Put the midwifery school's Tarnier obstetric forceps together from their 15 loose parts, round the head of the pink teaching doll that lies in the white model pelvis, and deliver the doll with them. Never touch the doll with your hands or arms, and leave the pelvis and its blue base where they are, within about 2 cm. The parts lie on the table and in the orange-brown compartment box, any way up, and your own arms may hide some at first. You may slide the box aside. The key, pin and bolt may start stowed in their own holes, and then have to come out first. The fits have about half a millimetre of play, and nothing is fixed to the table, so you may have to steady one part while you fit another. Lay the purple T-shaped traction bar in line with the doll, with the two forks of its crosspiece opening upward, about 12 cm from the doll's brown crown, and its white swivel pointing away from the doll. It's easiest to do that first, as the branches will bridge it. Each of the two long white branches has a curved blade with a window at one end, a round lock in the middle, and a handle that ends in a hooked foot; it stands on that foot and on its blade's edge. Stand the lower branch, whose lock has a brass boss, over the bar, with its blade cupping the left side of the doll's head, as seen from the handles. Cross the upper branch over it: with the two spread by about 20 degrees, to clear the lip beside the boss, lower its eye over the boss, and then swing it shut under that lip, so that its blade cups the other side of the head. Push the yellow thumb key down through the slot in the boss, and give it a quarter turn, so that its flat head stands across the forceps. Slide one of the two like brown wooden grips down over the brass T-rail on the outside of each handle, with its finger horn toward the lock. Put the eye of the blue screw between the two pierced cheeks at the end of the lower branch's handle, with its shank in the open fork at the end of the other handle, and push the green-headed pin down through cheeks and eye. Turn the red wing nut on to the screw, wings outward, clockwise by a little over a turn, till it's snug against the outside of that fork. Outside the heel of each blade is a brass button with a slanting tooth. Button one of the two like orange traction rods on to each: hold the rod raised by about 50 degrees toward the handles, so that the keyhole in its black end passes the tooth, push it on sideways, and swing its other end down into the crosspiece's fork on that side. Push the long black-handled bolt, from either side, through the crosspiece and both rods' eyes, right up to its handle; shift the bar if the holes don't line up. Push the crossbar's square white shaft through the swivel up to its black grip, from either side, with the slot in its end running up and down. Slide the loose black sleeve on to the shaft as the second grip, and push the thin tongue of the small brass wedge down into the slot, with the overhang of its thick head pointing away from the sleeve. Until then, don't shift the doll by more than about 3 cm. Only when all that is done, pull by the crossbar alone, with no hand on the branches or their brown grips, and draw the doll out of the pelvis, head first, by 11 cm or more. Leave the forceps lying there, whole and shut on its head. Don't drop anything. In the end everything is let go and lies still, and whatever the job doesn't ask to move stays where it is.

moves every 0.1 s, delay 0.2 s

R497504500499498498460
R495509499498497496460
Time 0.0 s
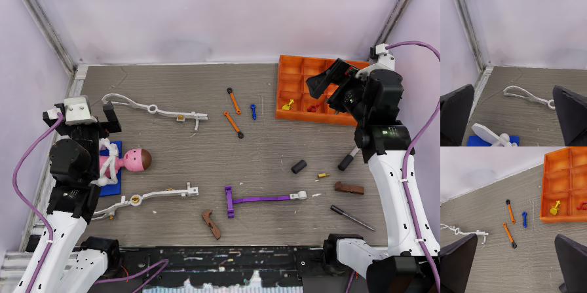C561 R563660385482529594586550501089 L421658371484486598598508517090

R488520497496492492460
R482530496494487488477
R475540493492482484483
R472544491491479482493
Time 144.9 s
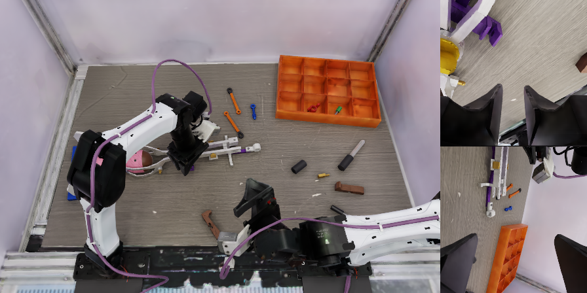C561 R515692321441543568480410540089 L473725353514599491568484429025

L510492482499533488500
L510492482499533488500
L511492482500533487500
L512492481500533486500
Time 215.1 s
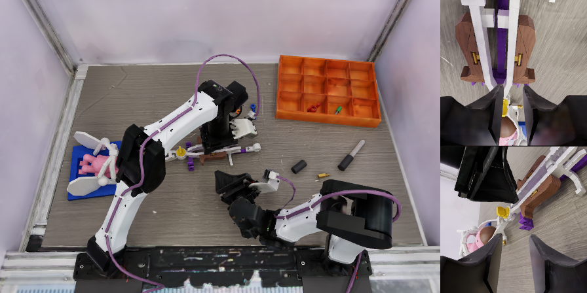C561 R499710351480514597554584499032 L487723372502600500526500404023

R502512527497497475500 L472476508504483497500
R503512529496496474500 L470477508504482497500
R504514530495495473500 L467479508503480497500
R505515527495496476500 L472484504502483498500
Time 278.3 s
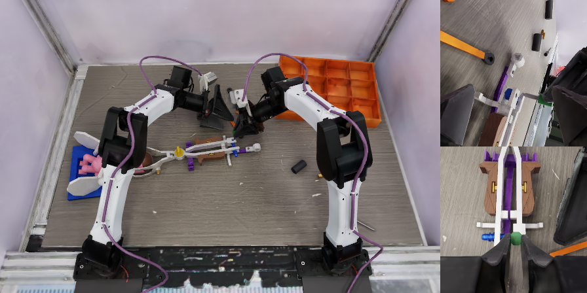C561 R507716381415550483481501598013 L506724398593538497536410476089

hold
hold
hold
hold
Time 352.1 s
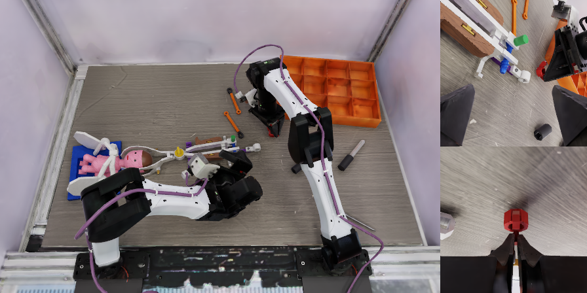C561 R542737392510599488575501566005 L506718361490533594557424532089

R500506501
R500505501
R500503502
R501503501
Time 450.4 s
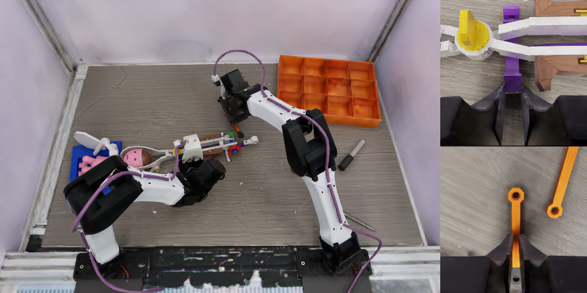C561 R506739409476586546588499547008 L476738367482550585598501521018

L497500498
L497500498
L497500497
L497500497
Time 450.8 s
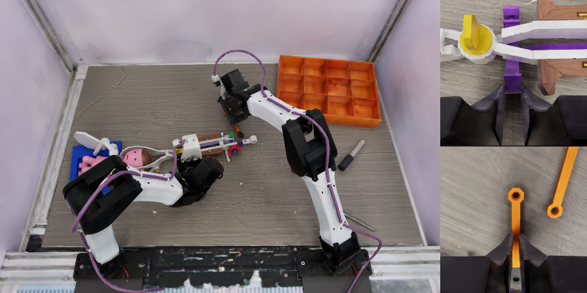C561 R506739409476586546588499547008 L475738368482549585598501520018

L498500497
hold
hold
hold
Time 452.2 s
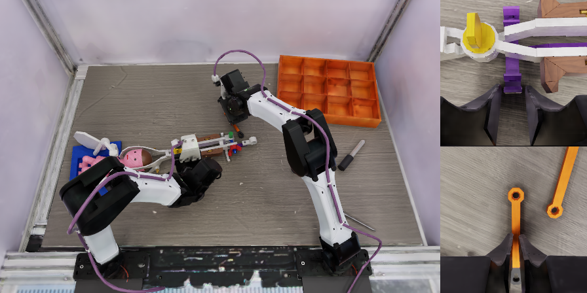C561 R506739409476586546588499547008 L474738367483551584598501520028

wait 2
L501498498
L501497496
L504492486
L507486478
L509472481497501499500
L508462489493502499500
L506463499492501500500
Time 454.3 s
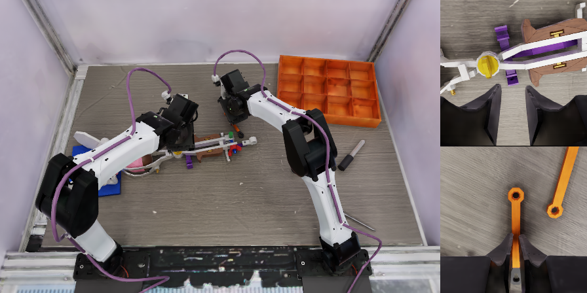C561 R506739409476586546588499547008 L473717373511588547599488500028

R500485499 L511489503483517476500
R500475500 L511486503484517475500
R497460501 L510484503487516475500
R493447505503501502492 L510483502489514476500
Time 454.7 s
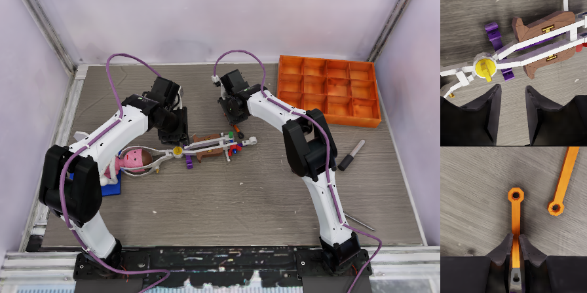C561 R507739408477587543588499548008 L472714376531590531595469493028

R489438509507501504492 L510484501491513477500
R485434509509502506492 L509483502493512477500
R485434506509503506492 L507483504494511477500
R483435505509504507492 L505482505495510477500
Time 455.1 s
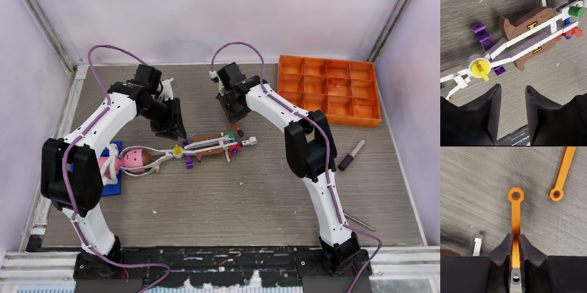C561 R505729406478588541588500548008 L471709378549584522587452489028

R474447502510505509492 L504483508497509476500
R467458497511507512492 L502484509498509475500
R463467496511507513492 L502486508498508475500
R459478495512508515492 L501490510499508475500
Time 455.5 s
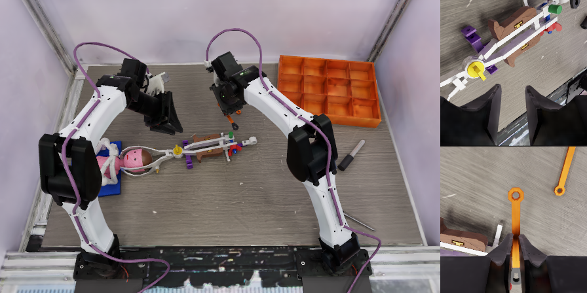C561 R499716403475586545589503546008 L468705381564575517577438488028

R457484498513509517492 L500493510501507475500
R457488500514510519492 L499495511502507474500
R455486499515510521492 L497505512504506474500
R454482499516510523492 L495515511505505474500
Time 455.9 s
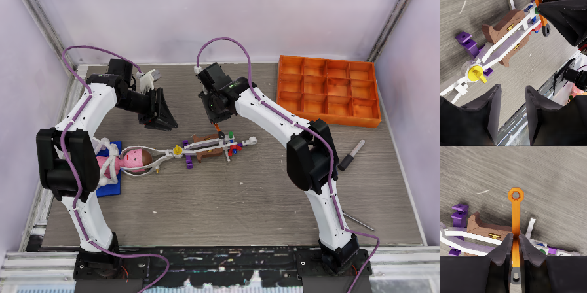C561 R490717395471584547590507542008 L465704383574565515567427487028

R456477500516509524492 L495523509505505475500
R463472508515508522492 L498519506505504479500
R468470511514508521492 L503508506505504483500
R473471512513507519492 L507498504506504487500
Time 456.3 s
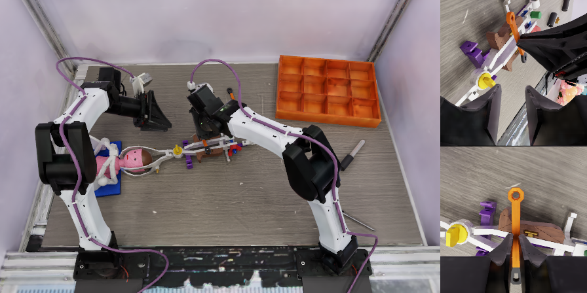C561 R479722385464577552591517537008 L460711386585550516552416487028

R477474509512507517492 L508493503505504489500
R478474507511505516492 L507495501503504491500
R479473509511505515492 L507497499502504491500
R482473510510504514492 L507497499501504492500
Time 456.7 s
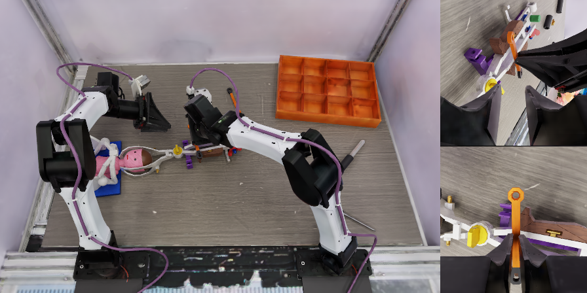C561 R475722382460572556591524534008 L460711387587546517549414483028

R483473512510504514492 L506498499500503493500
R484474511510504513492 L505499499500502494500
R483474510510504513492 L503497500500501496500
R484474511509503512492 L502496500
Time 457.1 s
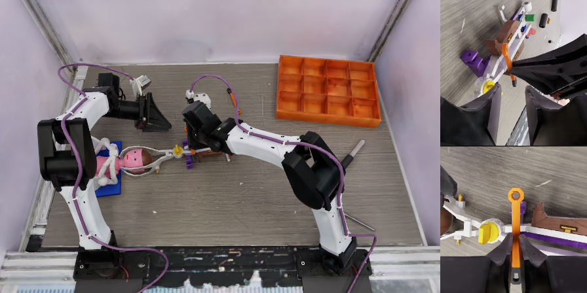C561 R473722380457569558590529532008 L461711387590542515544412482028

R485473513509503511492 L501498499
R488473516509503510492
R490473516509503509492
R491474515509502508492
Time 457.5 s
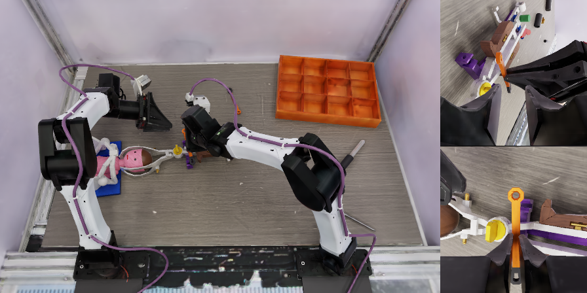C561 R471722379456568559590531532008 L462710387591539515542411480028

R491475515508502508492
R491476514508502507492
R493482511506501506492
R495488509504501504492
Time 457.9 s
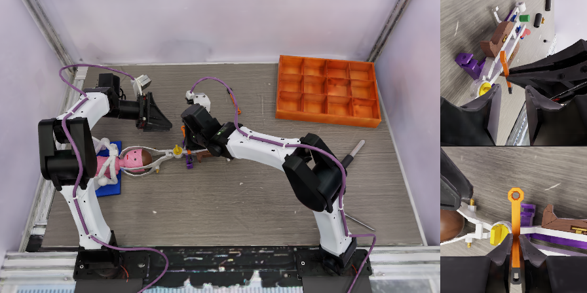C561 R470718380454564562589533532008 L462710387591539515542411480028

R496493506502500503492
R498496504
R499498503
R500499502
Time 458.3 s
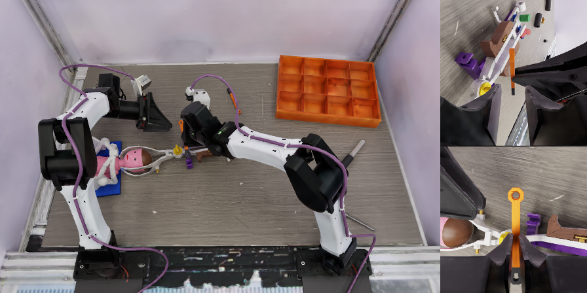C561 R469716382452560564588535532008 L462710387591539515542411481028

hold
hold
hold
hold
R500502499
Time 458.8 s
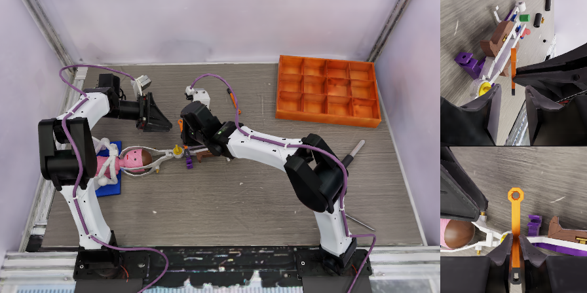C561 R469715382452559565588536533008 L462710387591539515542411481028

R500503498
R500503498
R500502499
R500502499
R500502499
R501502499
R501502499
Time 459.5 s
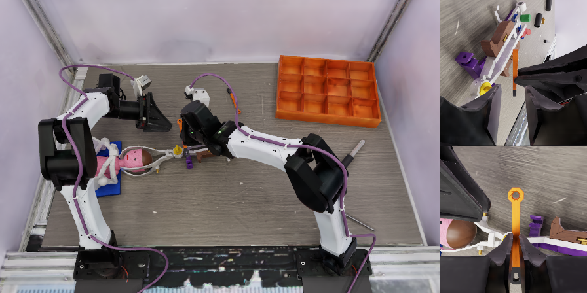C561 R468715382451559564587536533008 L462711387590540515542411481028

R501502500
R501502499 L506501500501500501500
R501502499 L512502501502500501500
R501502500 L515503502
R501502500 L517500504504500501500
L512496506504500500500
L509496507504500500500
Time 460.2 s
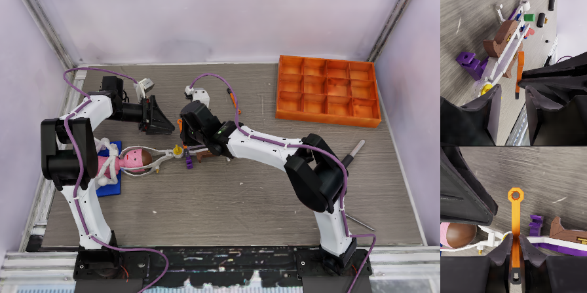C561 R468715382451560564587536533008 L465713386590541514543411483028

L507496506504499500500
L508498505503500500500
L510499504503500500500
L511498505503500500500
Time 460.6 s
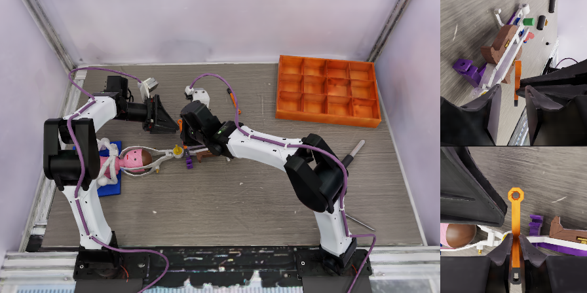C561 R468715382451560564587536533008 L467714387590541515543412482028

L510500505503500500500
L508499504
L505498504
L503498503
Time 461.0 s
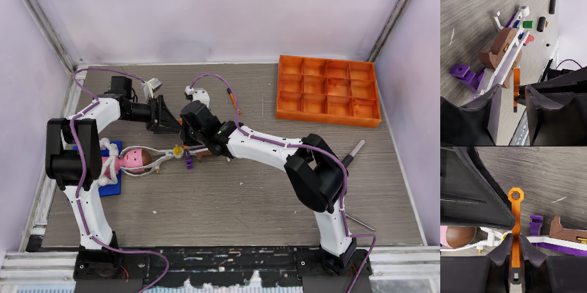C561 R468715382451560564587536533008 L469714387590541515543412482028

L502498503
L502498502
L502498502
L502498502
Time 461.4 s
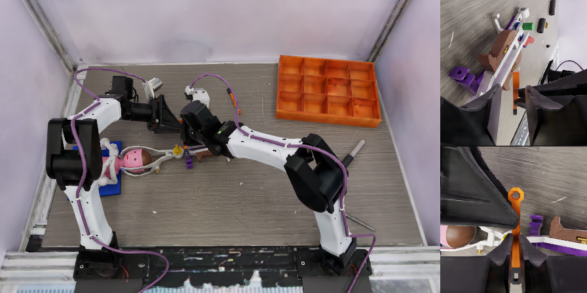C561 R468715382451560564587536533008 L470714388590541516543412482028

L501498501
L501498501
hold
hold
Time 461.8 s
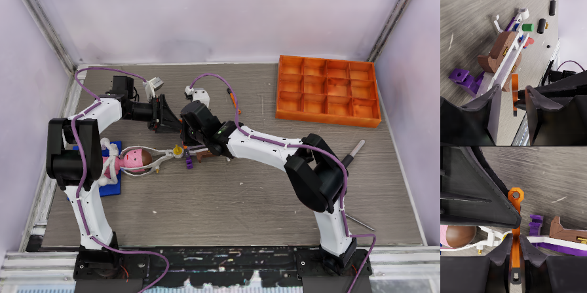C561 R468715382451560564587536533009 L470714388590541516543412481028

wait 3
L500499500500500500472
L500499500500500500472
L500499500500500500484
L499500501501500501495
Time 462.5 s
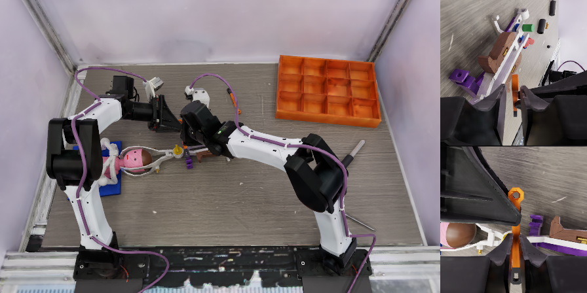C561 R468715382451560564587536533009 L470714388590540516543412480006

L499500501501500500495
L499500501501500500495
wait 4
R500500500501500499514
R500500500501500499509
R500500500500500500508
hold
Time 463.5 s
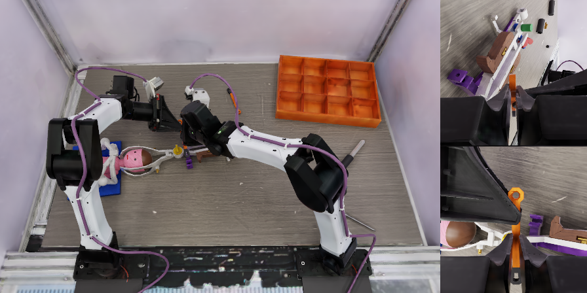C561 R468715382451560564587536533019 L470714388590541516543412480006

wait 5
R504495494
R508490488
R512485483
R516480478
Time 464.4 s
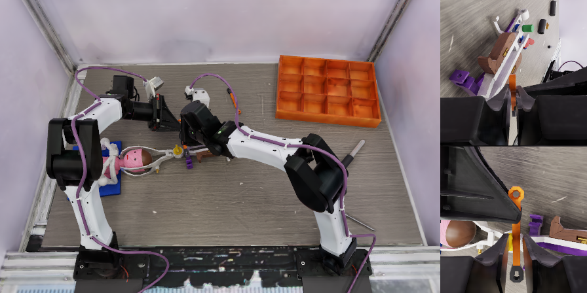C561 R469715382452560564587536533018 L470714388590541516543412479006

R513479484
R508485488
R504494491
R503502491
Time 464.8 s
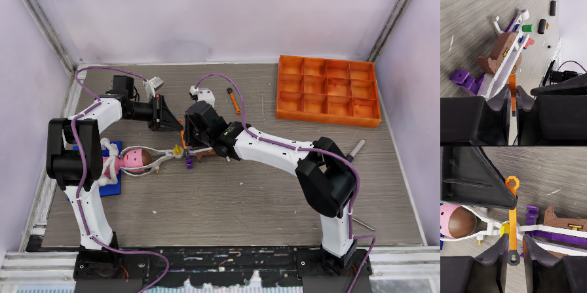C561 R472709379451559565587536533018 L470714388590541516543412479006

R503502491
R503502492
R502500492
R500497495
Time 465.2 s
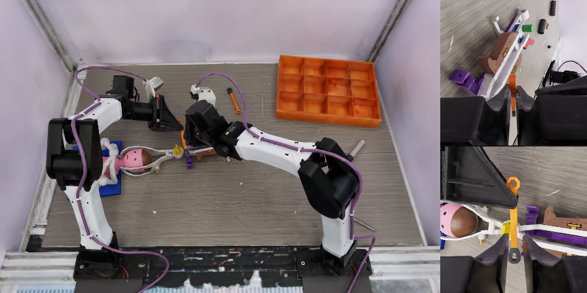C561 R473711378452560564588535533018 L470714388590541516543412479006

R499494497
R499495500
hold
hold
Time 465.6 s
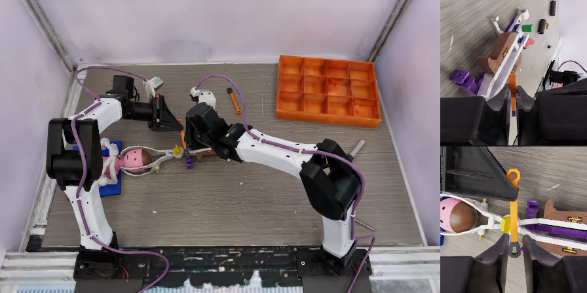C561 R473709377452560564588536533018 L470714388590541516543412479006

hold
hold
R501499499500500499540
R501497497500500500540
R501484496500500500540
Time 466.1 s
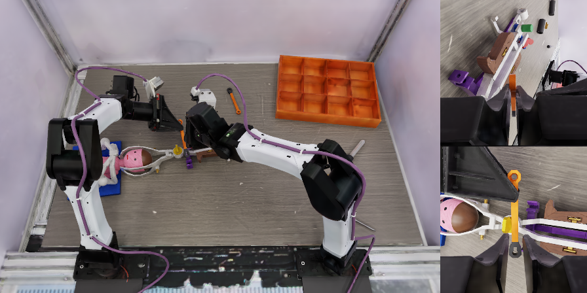C561 R473709377452560564588536533023 L470714388590540516543412479006

R501469496500500501534
R499469512496501508529
R495472530493502515515
R497489542490503520500
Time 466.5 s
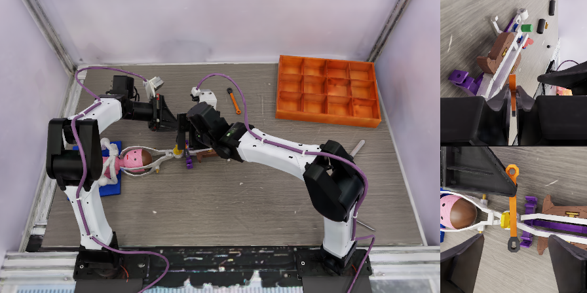C561 R474706376452561563588535532088 L470714388590540516543412479006

R501508549487503520500
R499521538488501516500
R495522534488499517500
R494514535490498520500
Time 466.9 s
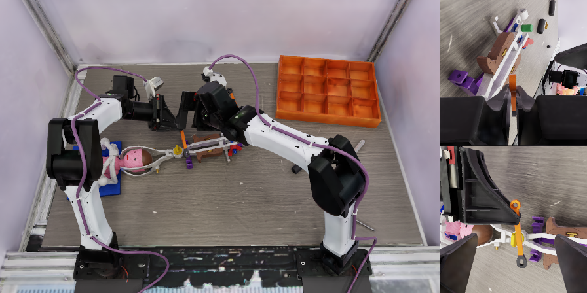C561 R476702387448558563583550523089 L470714388590540516543412479006

R493505534493497520500
R497504541493498522500
R500504544493497523500
R497502538495496521500
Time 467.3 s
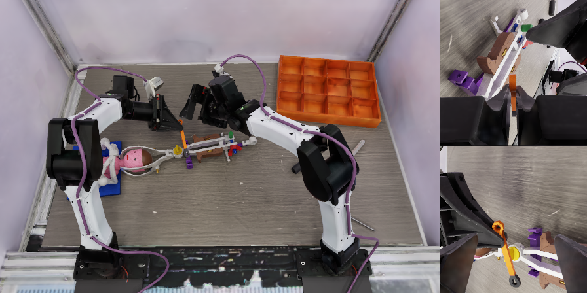C561 R478709397440557557575565514089 L470714388590540516543412479006

R492502540496494522500 L500494500
R486500541497492522500 L500488500
R483497537499492521500 L500486500
R474498531501490518500 L499477500502500501495
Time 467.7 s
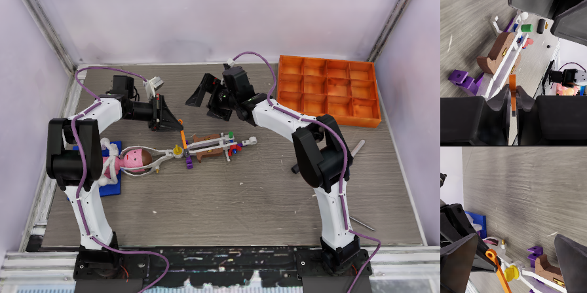C561 R479712408432551554564576509089 L470714388590540516543412479006

R466498522503489516500 L499469502505501502495
R456495521506488515500 L498463502508502503495
R461510515506489513500 L497467502513503505495
R466526507505490510500 L496475501515503506495
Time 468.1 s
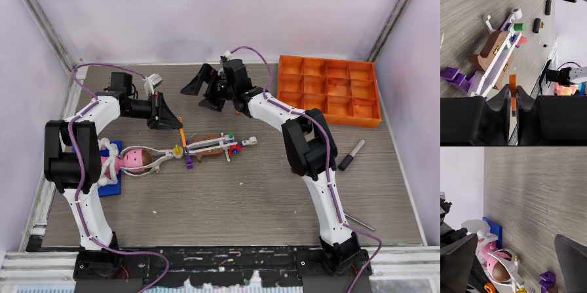C561 R471712420422538550550586513089 L470707388590540517543413477006

R472535500503490507500 L496486500515503507495
R481527499502492505500 L495493503517504509495
R489512500503494505500 L494496505521504511495
R493497500504496505500 L494496506524504512495
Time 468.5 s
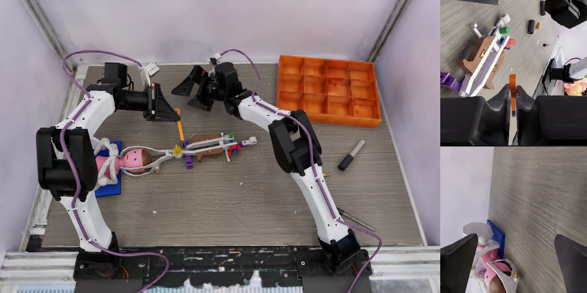C561 R463722421417533545544588516089 L470698387590539519544418463006

R494490501505496505500 L494494506526505513495
R495493500504496504500 L493494506527505513495
R495495500503496503500 L492497507527505514495
R496497500503497503500 L492499508526505514495
